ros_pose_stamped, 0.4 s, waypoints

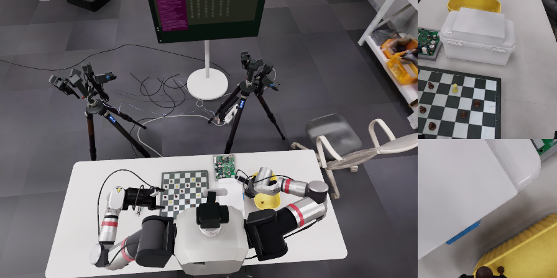R 260 -253 185, 8 11 -99, 82 -58 0, 11. L 215 249 293, 1 -85 -53, -98 -10 15, 86. Camera -90 7 1497, 48 -2 -88, -6 -100 -1
right_pose: {position: {x: 0.2604, y: -0.2534, z: 0.1849}, orientation: {x: -0.886, y: -0.459, z: -0.061, w: 0.032}}
right_gripper: {position: 0.0106}
left_pose: {position: {x: 0.2145, y: 0.2491, z: 0.2927}, orientation: {x: 0.672, y: -0.559, z: 0.313, w: 0.370}}
left_gripper: {position: 0.0862}

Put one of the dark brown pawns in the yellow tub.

right_pose: {position: {x: 0.2320, y: -0.3729, z: 0.1010}, orientation: {x: -0.894, y: -0.445, z: -0.043, w: 0.020}}
right_gripper: {position: 0.0000}
